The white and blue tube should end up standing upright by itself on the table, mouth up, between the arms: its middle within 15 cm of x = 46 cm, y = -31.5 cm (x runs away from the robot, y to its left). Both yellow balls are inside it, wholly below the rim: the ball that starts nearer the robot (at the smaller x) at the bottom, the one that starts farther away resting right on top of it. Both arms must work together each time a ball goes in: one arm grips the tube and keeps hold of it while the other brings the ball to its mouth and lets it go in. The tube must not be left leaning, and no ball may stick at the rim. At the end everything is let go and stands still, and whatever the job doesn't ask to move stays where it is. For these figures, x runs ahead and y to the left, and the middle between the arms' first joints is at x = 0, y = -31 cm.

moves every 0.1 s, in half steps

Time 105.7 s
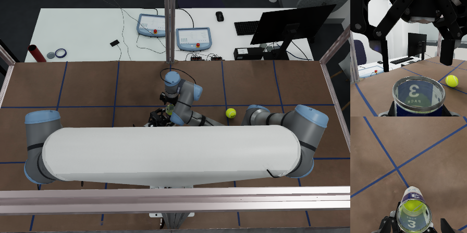C564 R502835424501600500587500450087 L504852427568523569571500430073

R499444501
R499456501
R499468501
R500480503
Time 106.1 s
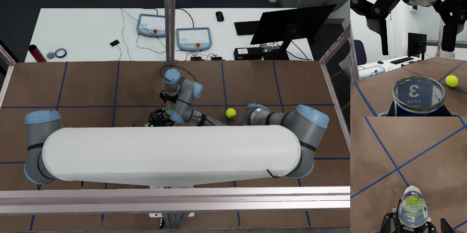C564 R502830424501600500587500450087 L504852427568523569571500430073

R500486503
R500492503
R499496501
hold
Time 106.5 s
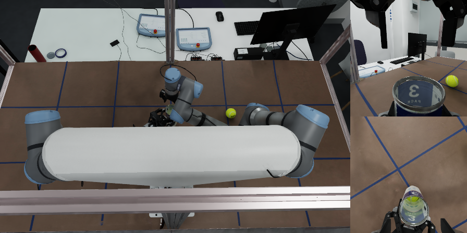C564 R502829425500600500587500450087 L504852427568523569571500430073

hold
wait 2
R512512508
R549540526
R607580553
